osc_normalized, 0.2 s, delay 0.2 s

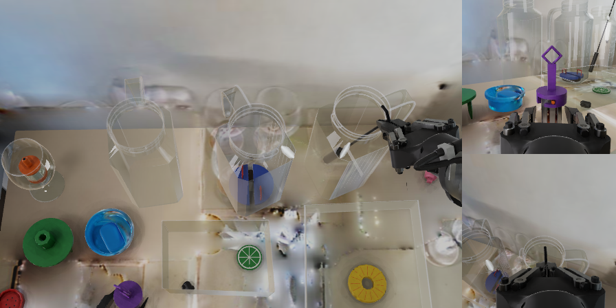R 456 -251 276, 66 26 -70, 36 -93 -1, 3. L 269 125 28, 85 -49 -16, -50 -87 0, 49. Camera 115 -36 962, 40 -1 -92, -2 -100 0

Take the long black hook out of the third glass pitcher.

[-0.038, 0.009, 0.248, -0.033, -0.038, 0.026, 1.00, -0.178, 0.101, 0.056, 0.000, 0.000, 0.000, -0.12]
